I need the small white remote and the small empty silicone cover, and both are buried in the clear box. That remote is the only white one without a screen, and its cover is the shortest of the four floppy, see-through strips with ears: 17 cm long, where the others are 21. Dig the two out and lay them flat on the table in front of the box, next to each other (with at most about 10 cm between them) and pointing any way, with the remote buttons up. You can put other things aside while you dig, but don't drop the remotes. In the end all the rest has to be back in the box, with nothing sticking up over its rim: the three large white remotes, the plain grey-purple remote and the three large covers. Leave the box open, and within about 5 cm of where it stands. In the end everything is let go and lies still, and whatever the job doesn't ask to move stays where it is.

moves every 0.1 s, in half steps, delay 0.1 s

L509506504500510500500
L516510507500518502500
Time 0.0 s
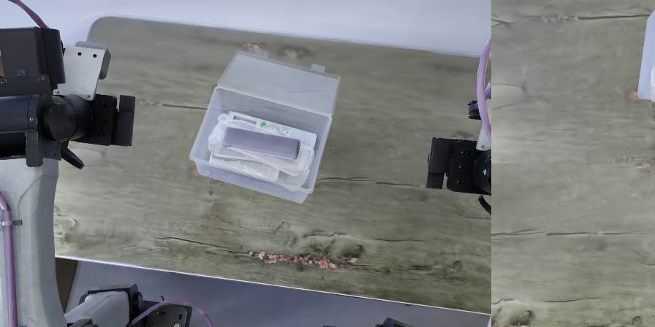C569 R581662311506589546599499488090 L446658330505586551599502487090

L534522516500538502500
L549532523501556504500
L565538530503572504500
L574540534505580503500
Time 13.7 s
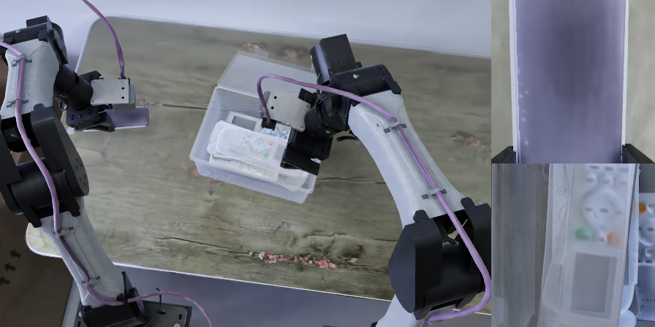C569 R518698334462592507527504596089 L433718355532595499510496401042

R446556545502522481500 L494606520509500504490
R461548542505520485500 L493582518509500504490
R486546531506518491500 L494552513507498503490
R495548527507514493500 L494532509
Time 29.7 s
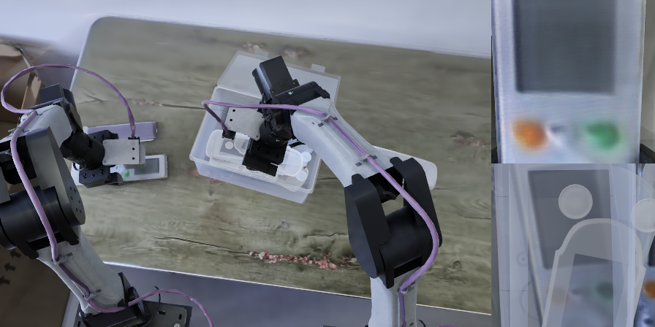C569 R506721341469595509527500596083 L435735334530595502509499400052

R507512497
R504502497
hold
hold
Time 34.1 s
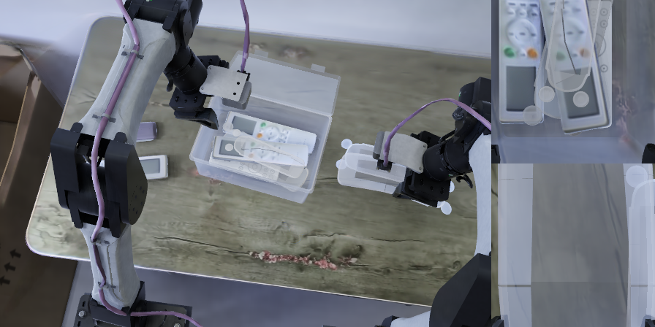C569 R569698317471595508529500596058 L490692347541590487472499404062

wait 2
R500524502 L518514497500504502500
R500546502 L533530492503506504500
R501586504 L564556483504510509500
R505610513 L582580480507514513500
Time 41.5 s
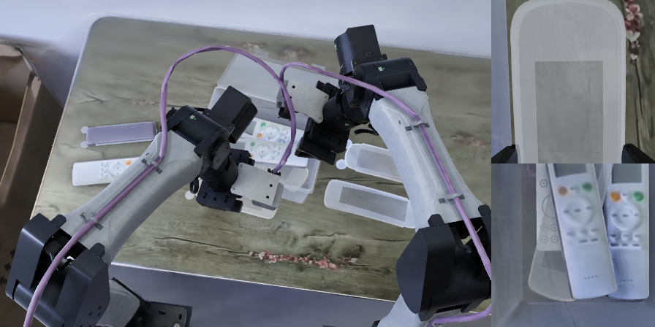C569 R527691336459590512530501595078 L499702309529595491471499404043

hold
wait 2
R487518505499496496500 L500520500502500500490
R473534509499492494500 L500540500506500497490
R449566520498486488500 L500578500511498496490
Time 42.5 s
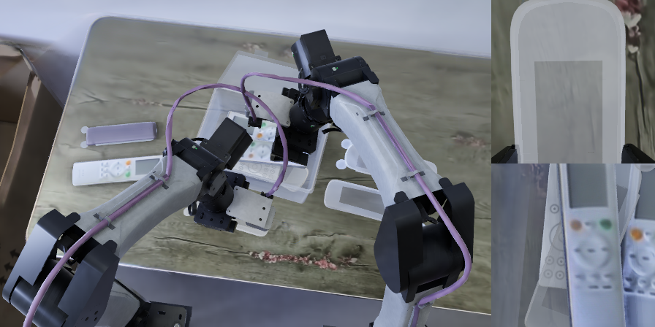C569 R512706339464593503516503599078 L496722305528596494469503405043

R459606539503490483500 L521584535517496491490
R481594528504496489500 L521564533513496491490
R498588521504500491500 L518550527511496492490
R508578511503500493500 L514530520507496495490
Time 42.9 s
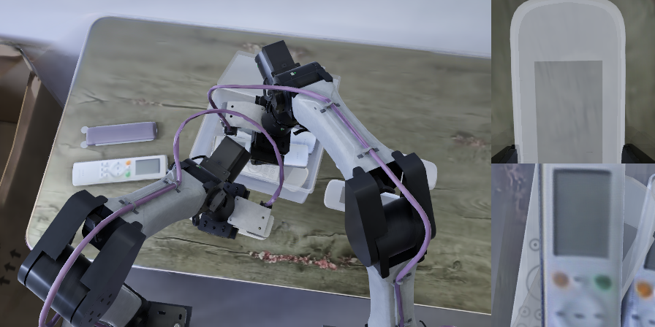C569 R506716342468595502511502599078 L497733307530595498469508405043

R512578500498502492500 L511518516505496495490
R512566498498502492500 L508510511504496497490
R512554500498502492500 L503510506
R510544500497500493500 L500510502
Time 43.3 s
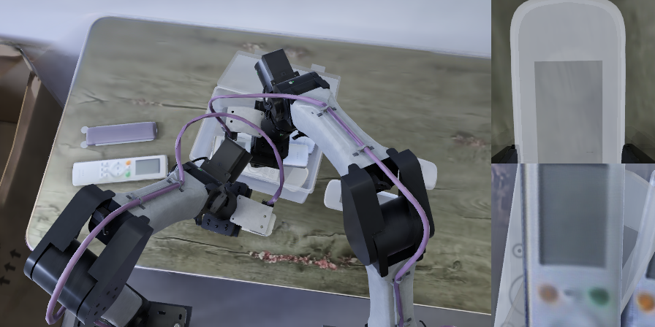C569 R506722343468595504511500599078 L499735309533595502469513406043

R510538500497500493500 L498510500
R512538498495500493500 L498510498
R512538498495500493500 L498506498
R509534496495502493500 L498506498
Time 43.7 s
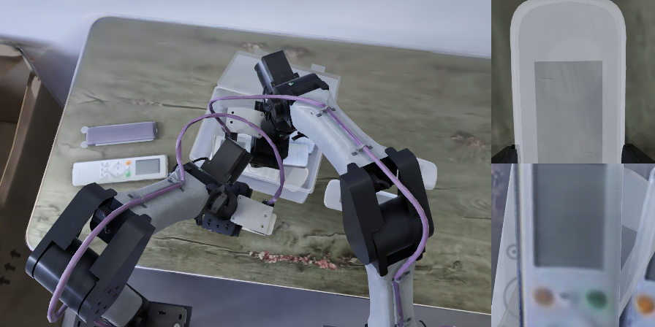C569 R506724343469595503511500599078 L499735309533595502470512405043

R507522497 L498506498
R506510497 L498506498
R504504497 L498504498
L498504498
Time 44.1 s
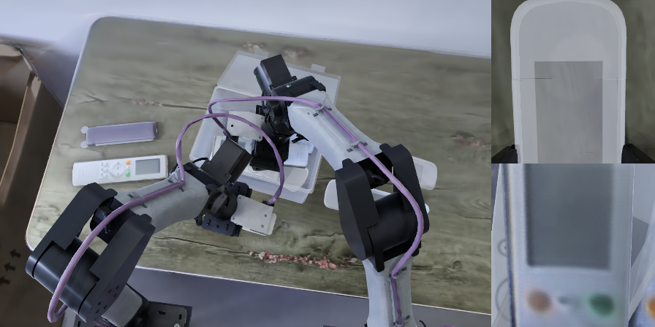C569 R507727343471596502512501599078 L499735309533595502471512405043

L498504498
L498504498
L498504498
R500500500500500502460 L498504498498500500517
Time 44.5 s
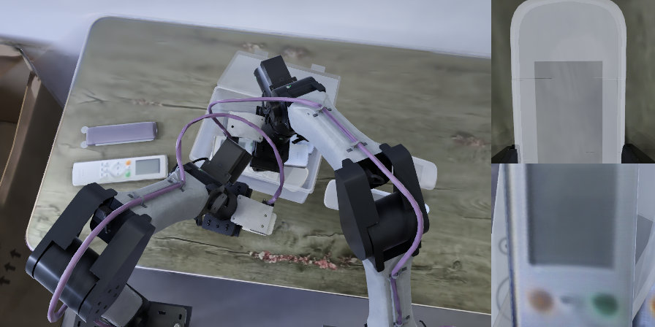C569 R507727343471596502512501599078 L499735309533595502471512405043

R500502500500500502460 L498504500498500500517
R498502500500500502478 L498504498498500500513
R498500500500500502488 L494506491
R498500500500500502488 L494492489
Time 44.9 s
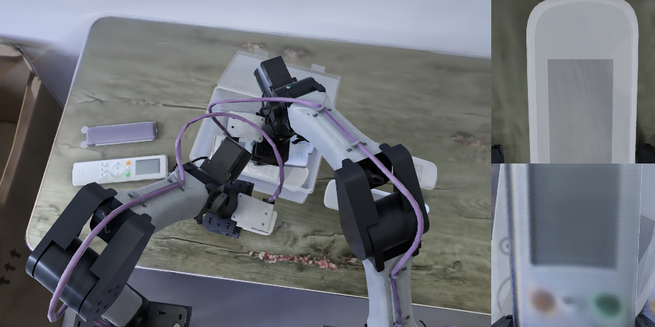C569 R507727342471596502512501599051 L499735310534594504472514405058

R498500500500500502488 L491478487
R498478500 L485454487
R498454500 L482428489
R498412500 L474402501
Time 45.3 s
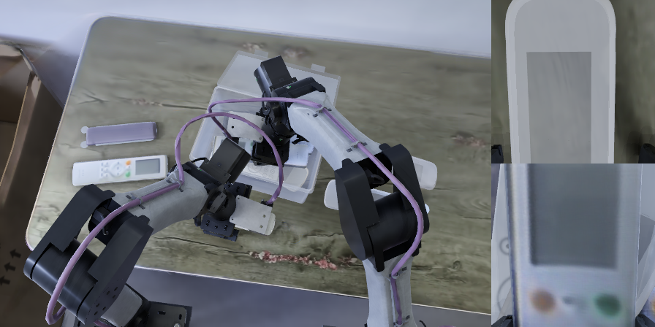C569 R507727342471596502512502599051 L497733307531595500471509405059

R496368503 L464388513
R502334500 L447392510
R512318487 L439400502498506500500
R549354448502502502490 L438404498496510499500
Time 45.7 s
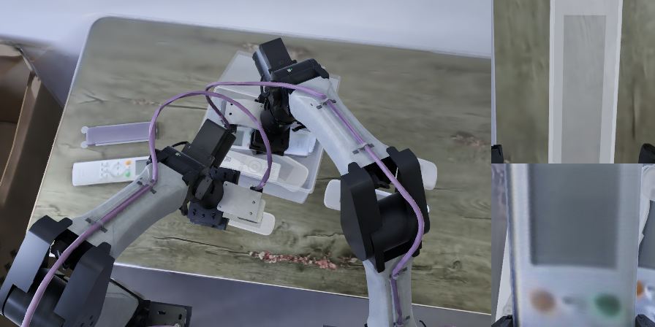C569 R506711344471596503512501599051 L490718312531595504475512404059

R581396415500506500490 L439402500498510498500
R611444393498510500490 L450402514497512496525
R616472396498510500490 L462402526495512495525
R606482408505506503490 L486414543490514492513
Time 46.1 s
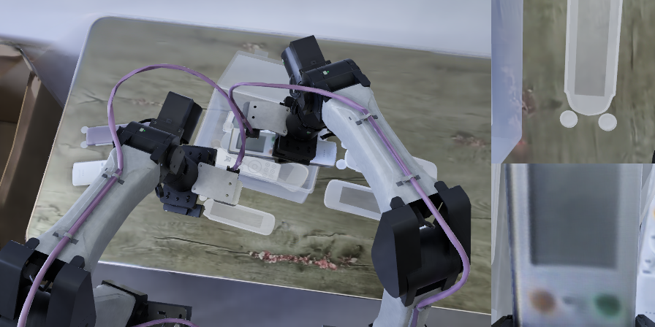C569 R522702328473596500519505598051 L481705317531595505476512404083

R598486418509504504490 L503432555484514489500
R596484420513502506490 L520450559481512487500
R596484420513502506490 L531456563481510485500
R596486418511502506490 L537458562483510485500
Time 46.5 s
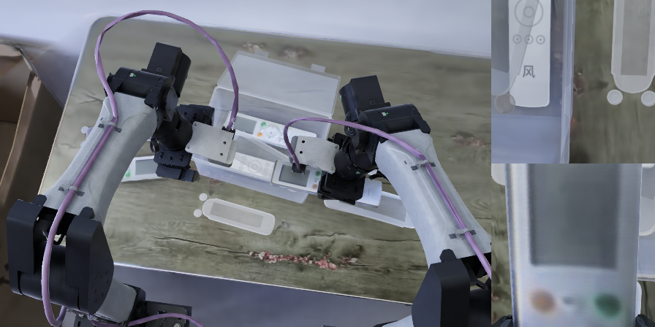C569 R541703313474596503526504596051 L483698332533594497474507404083

R594490416511500506490 L537458564485508485500
R586492418507498505490 L533460553485506485500
R576494420505496505490 L527462544485504487500
R553492437505492505490 L519464525487504488500
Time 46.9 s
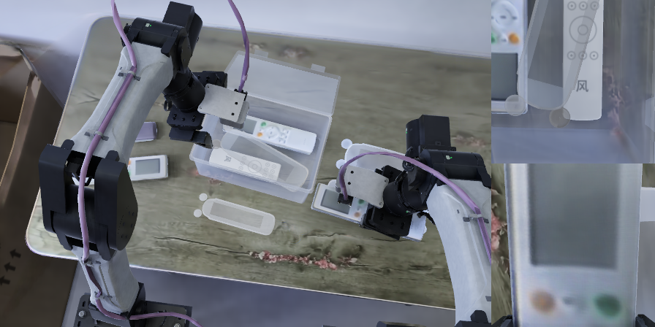C569 R558704301474596508533501594051 L488696345538592492473503404083

R533492449503490506490 L514468511488504490500
R508488470503488506490 L507472495490504492500
R497486482503490506490 L504476489492504491500
R489486488503492506490 L501478485495504493500
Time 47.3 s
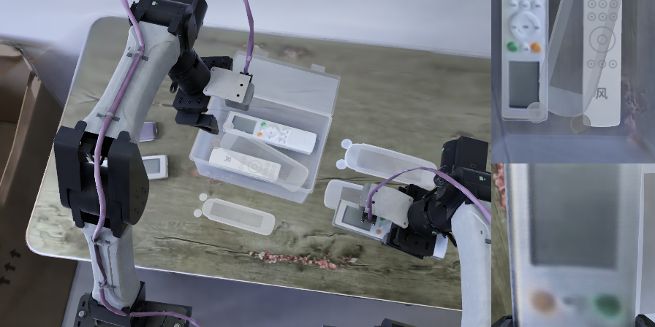C569 R563705296474596508532501595051 L490695348539591489472500404083

R490486490503494506490 L502478489497504493500
R490486490503496506490 L502478491498504492500
R490486490503496506490 L503480493498504492500
R492488491 L501482494499502494500
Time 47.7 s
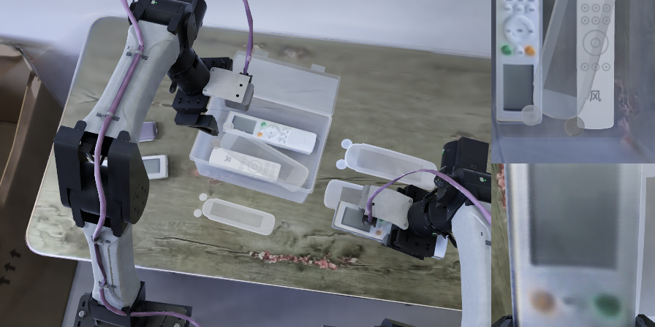C569 R563704295473596508530500595051 L490693348540591487472499404083

R495492493 L501488496
R497496496 L501494496
L502496498
hold
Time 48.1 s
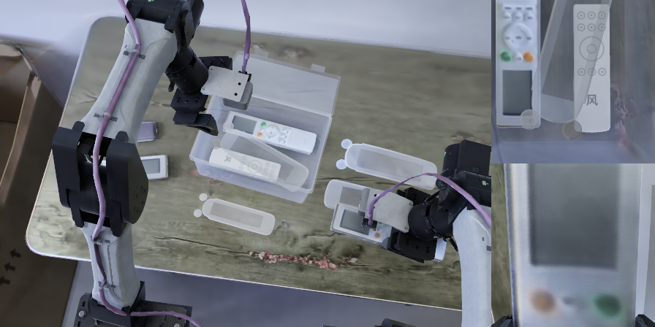C569 R562703294471595508529501596051 L490692347542590486471498404083

R503498504
R503498504
R501498504
R501498504
hold
R501498504
hold
R501498504
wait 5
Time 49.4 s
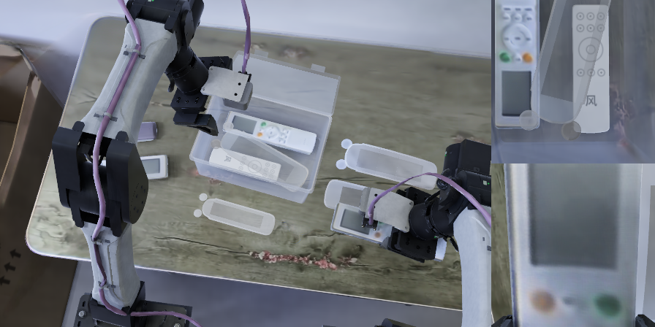C569 R562703294471595508529500596051 L490692347542590486471498404083

hold
R502528502 L510518500505506503500
R502554502 L522536498505510505500
R500602498 L539572492508518509500
R499636496 L557600487511526512500
R500642502 L565618489515532515500
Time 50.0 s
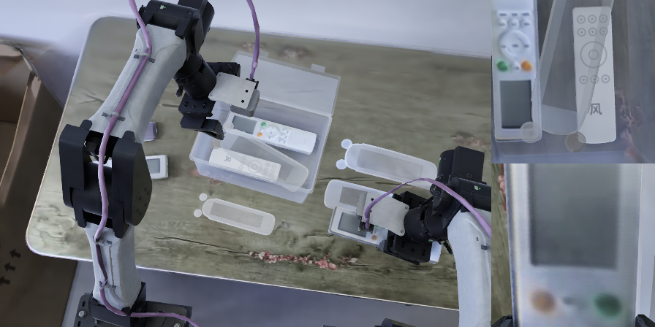C569 R562715293471595506529503596051 L496700345538591484464499407083

R505630513 L567626499520534517500
R508596521509500496490 L554626508517528515500
R508574521511500496490 L541630510513520512500
R505544515509500496490 L516620509506512509500
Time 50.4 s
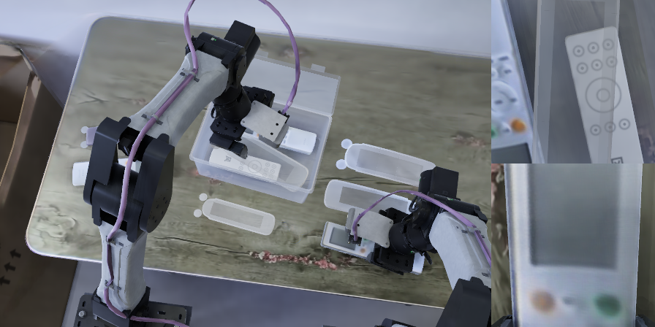C569 R562732294470595506529503596051 L507715342531594486449503414083

R503526506 L502604508505506507500
R502516498 L493584505505502505500
R500514490 L489574498
R497514486 L491556498
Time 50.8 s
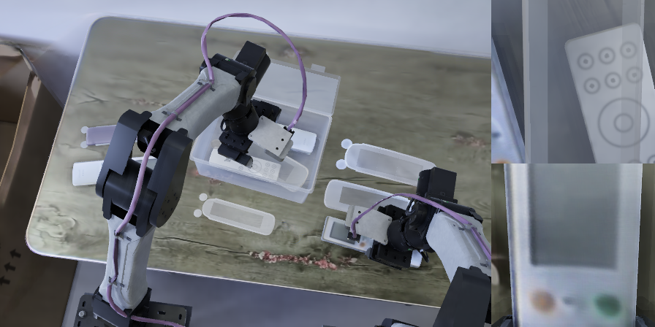C569 R563733297472595511529498596051 L508726342530595488448505415083

R497514482494500501490 L491544498
R497512484494500501490 L492534500497502505500
R497512484494500501490 L491534494495502507500
R497512484494500501490 L490534490493502507500
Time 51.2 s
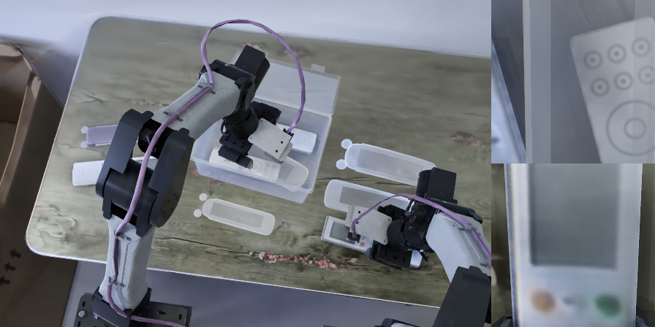C569 R563733296472595511529498596051 L508727343531595489448507415083

R497512484494500501490 L488532492495502507500
R495512485494500501490 L490528492495502505500
R497512484494500501490 L493518493
R497510484494500501490 L495508497
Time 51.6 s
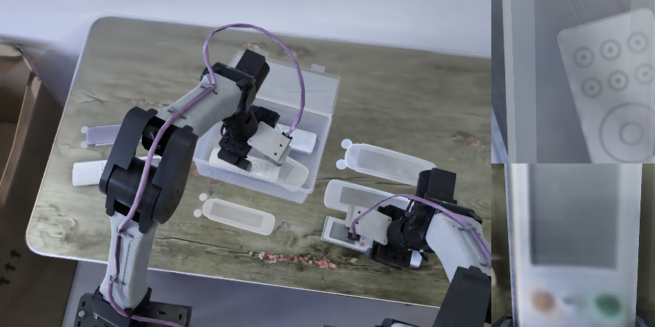C569 R563734296472595511529498596051 L508731342529595487447505415083

R497510484494500501490 L498502498
R497510484494500501490
R497510484494500501490
R497510484494500501490
R497510484494500501490
R497510484494500501490
R497510484494500501490
R495510485494500501490
R497510484492500502490
R497510484494500501490
R497510484494500501490
R497510484492500502490
R497510484494500501490
R497510484494500501490
R497510484494500501518 L498502498500500500461
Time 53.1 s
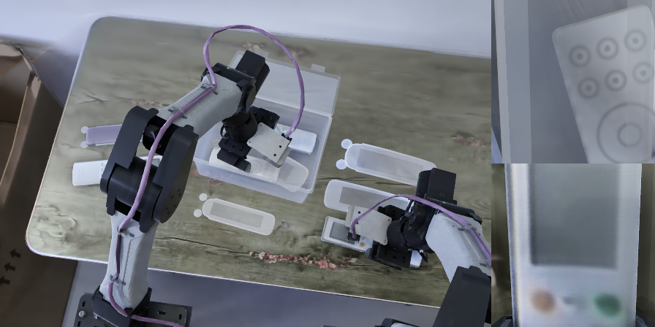C569 R563734296472595511529497596051 L507731342528595487447504415083

R497510484494500501518 L498502498500500500461
R497508486494500501513 L500502500500500500479
R499502496 L503500504502500500487
L503500504502500500488
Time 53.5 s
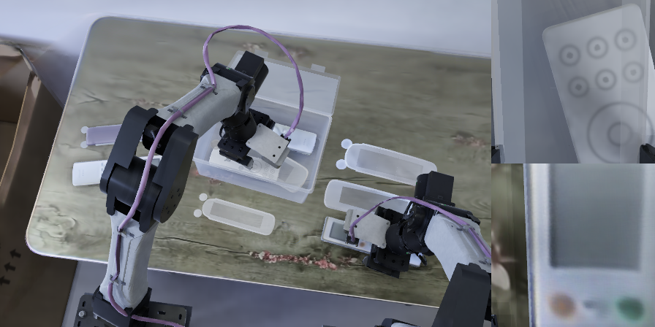C569 R562735294471595509529500596068 L507731342528595486447503415057

L503500504502500500488
L503500504
L503500504
hold
R500482500
R500464500
R499434504500500500489 L500476500
R498408511502500498489 L500452500
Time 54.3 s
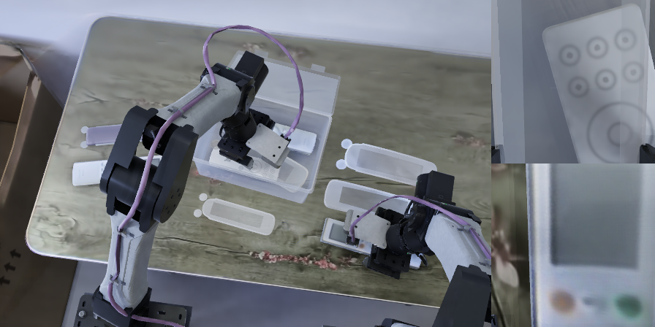C569 R562732294471595508529501596063 L507731342528595486447503415057

R491392514502500500494 L503406504
R483386509 L503360504
R475386507494502501500 L504324499
R471386508492502502500 L500304490
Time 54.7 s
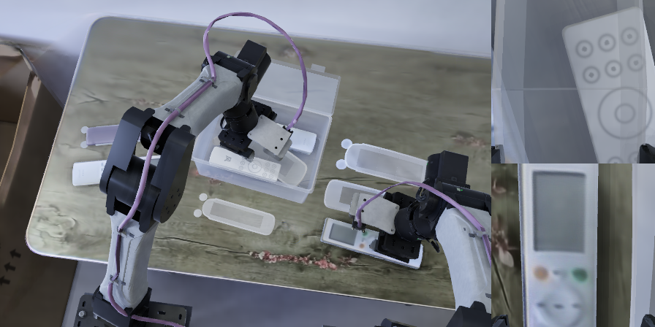C569 R561715299472595511528497596057 L508720345527595487447504415057

R459396518492504502500 L465316487500494498490
R450406528492504502500 L429340483496490501490
R439428543493504505500 L382398489492482502490
R433444556493506507500 L355440500492478502490
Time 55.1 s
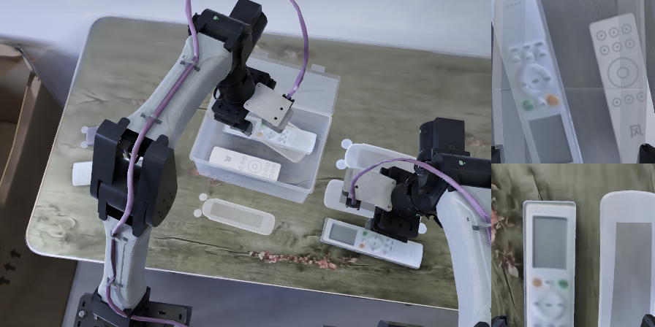C569 R554699305471595510526498596057 L501698348528595491452506412057

R428462567496508511500 L346470506496476501490
R421470577500508512500 L351482509498478500490
R418474583503508514500 L360482513502480500490
R416476590507508513500 L363478521506482497490
